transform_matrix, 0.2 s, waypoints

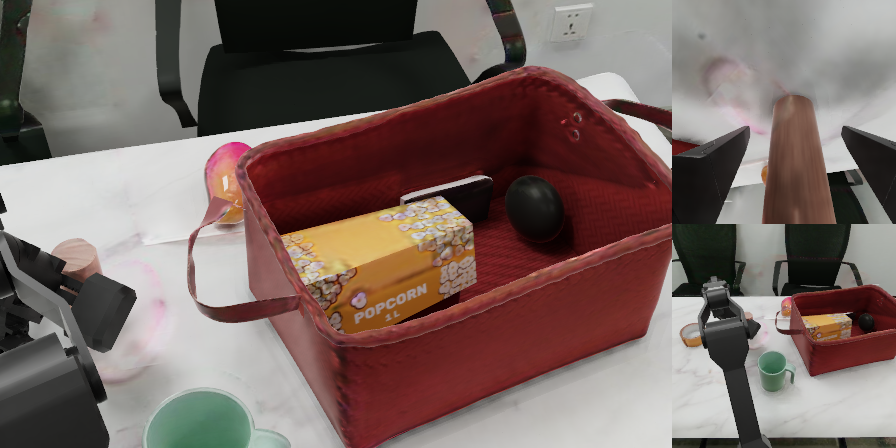R 504 -89 38, 22 -45 -87, 87 49 -3, 84. Camera -120 -7 720, 61 -37 -71, -52 -85 0
matrix: -0.437 0.872 0.222 0.504 0.749 0.489 -0.448 -0.089 -0.499 -0.030 -0.866 0.038; gripper: 0.084

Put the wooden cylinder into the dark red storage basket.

matrix: -0.435 0.873 0.220 0.504 0.749 0.486 -0.449 -0.090 -0.499 -0.030 -0.866 0.038; gripper: 0.086
